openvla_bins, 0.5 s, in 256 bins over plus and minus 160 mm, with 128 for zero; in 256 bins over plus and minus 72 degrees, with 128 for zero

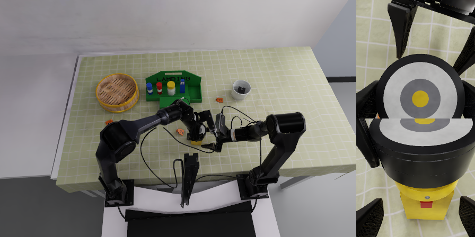R 125 93 1016, -86 14 49, 15 -85 51, 77. L 90 55 970, 34 40 85, 18 86 -47, 76. Camera 991, 0 -48 -88

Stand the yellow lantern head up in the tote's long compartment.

116 130 135 129 128 128 203 128 128 128 128 128 128 91
